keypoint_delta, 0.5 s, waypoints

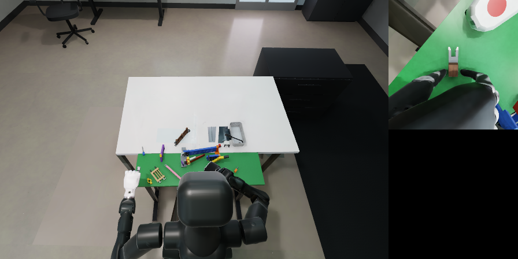R 108 1234 464, 0 100 1, -71 0 71, 23, tips 2 91 166, 2 134 185, -10 96 122, -27 101 119, -48 106 117. L -322 1079 433, -6 63 77, 18 -75 63, 28, tips -4 101 164, -3 149 172, 7 110 114, 24 113 115, 42 111 114. Camera 1249, 1 83 56, 100 -1 0

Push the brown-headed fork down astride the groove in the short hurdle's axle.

R499502499484501516516501484t500503499i500496499 L500500500501495504499504496t500501500i500499500
